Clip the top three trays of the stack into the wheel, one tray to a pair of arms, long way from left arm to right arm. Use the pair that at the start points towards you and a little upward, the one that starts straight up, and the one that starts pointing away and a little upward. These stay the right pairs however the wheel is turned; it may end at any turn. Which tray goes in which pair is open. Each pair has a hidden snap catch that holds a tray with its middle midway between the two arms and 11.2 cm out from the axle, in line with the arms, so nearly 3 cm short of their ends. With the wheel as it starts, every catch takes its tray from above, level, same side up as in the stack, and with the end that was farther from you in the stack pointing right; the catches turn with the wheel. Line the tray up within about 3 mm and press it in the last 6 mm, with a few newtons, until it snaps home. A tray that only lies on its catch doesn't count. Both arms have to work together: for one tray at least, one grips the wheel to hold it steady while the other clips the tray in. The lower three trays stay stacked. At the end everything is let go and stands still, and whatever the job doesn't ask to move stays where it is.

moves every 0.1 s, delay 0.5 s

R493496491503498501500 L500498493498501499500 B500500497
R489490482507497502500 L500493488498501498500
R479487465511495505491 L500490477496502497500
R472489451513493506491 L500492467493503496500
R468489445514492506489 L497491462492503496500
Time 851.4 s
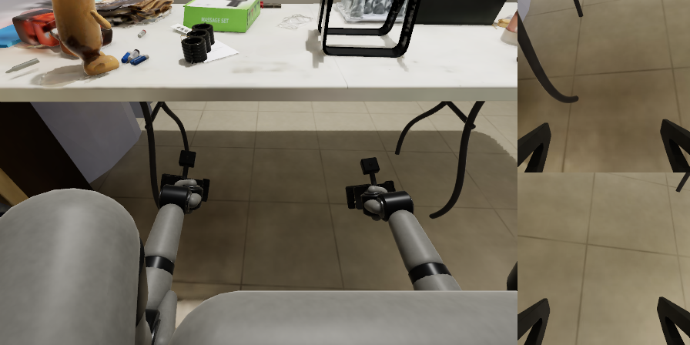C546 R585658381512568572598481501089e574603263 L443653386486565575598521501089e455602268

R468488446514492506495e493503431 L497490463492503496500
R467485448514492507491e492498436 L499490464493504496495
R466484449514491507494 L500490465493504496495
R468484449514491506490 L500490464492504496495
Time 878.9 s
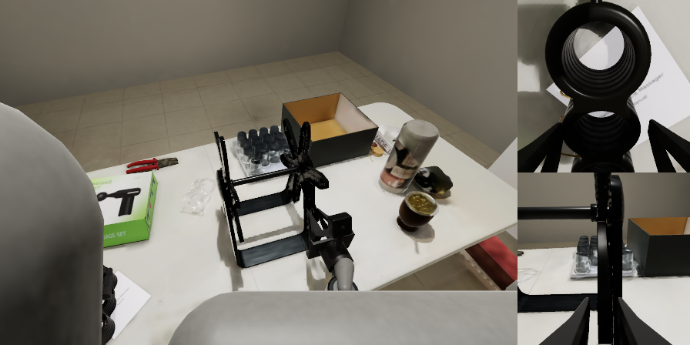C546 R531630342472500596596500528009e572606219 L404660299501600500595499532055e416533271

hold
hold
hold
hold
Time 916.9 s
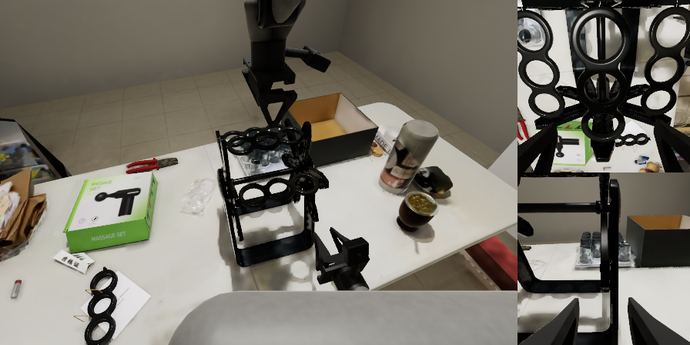C546 R535630328472500596596500528040e576600208 L502572358500600500528500404078e463493289

hold
hold
hold
hold
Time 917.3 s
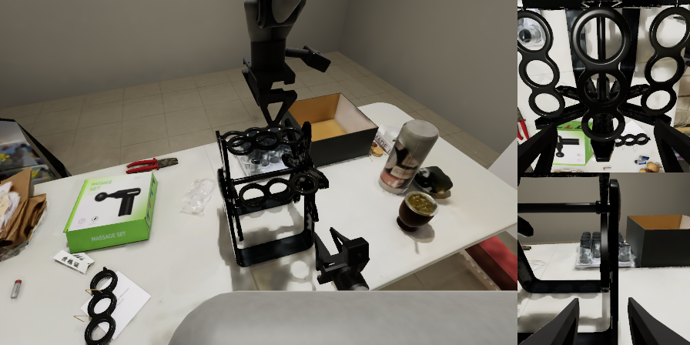C546 R535630328472500596596500528040e576600208 L502572358500600500528500404078e463493289

done
